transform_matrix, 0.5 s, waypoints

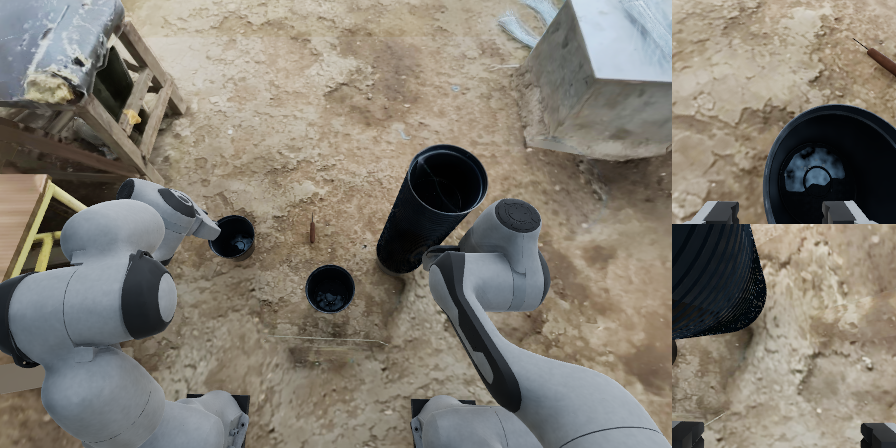R 334 -308 320, 0 0 -100, 0 -100 0, 78. L 541 378 148, 21 -33 -92, -68 -72 11, 42. Camera 79 -36 1104, 42 2 -91, 2 -100 -2
right matrix: 1.000 0.005 -0.001 0.334 0.005 -1.000 0.003 -0.308 -0.001 -0.003 -1.000 0.320; gripper: 0.078
left matrix: 0.698 -0.685 0.208 0.541 -0.608 -0.721 -0.333 0.378 0.378 0.106 -0.920 0.148; gripper: 0.042

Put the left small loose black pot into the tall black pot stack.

left matrix: 0.701 -0.686 0.197 0.557 -0.604 -0.717 -0.348 0.375 0.380 0.125 -0.916 0.085; gripper: 0.043
